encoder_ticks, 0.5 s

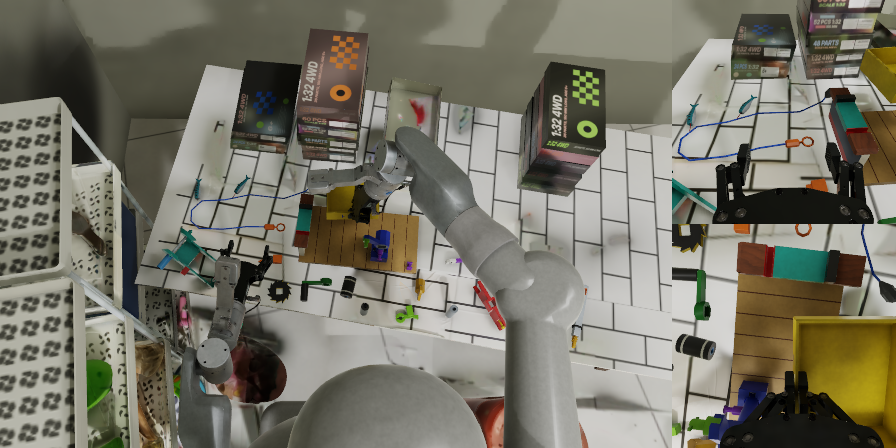R joints 89 4 -108 -40 40 26 67, 550 7 123, -1 31 -95, 100 3 0, 3. L joints 22 8 -2 -121 -6 25 -8, 459 229 125, 96 -13 -27, -13 -99 0, 69. Camera 68 54 1236, 38 -1 -93, 2 -100 2
3063,2096,820,1594,2505,2344,2808,3,2302,2140,2020,672,1983,2327,1951,69

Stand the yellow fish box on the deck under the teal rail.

3010,2139,859,1428,2547,2490,2637,0,2302,2140,2020,672,1983,2327,1951,69
